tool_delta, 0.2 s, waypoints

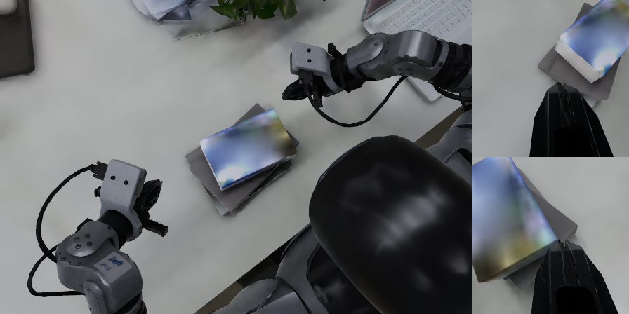R 95 630 281, -71 70 -6, 4 12 99, 0. L -129 581 101, 34 68 65, 93 -14 -34, 0. Camera 771, 0 97 25, 100 0 0

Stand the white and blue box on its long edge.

R484483499523477494500 L501513547477477505500
